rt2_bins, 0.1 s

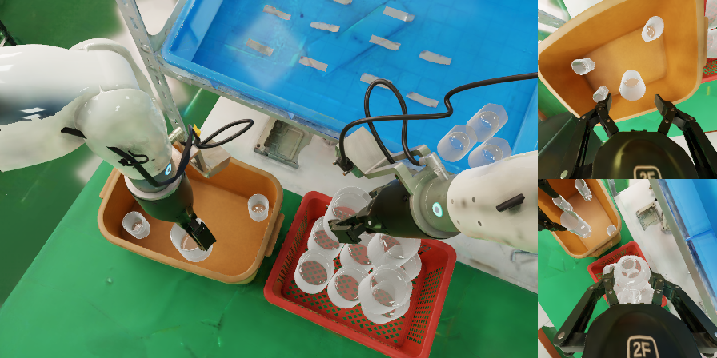R 498 -48 217, 18 30 -94, 86 -51 0, 65. L 403 205 133, 0 0 -100, -35 -94 0, 90. Camera 248 -7 886, 36 13 -92, 35 -94 0

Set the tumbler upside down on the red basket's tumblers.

0 128 128 121 128 128 128 190 129 128 120 128 128 128 13
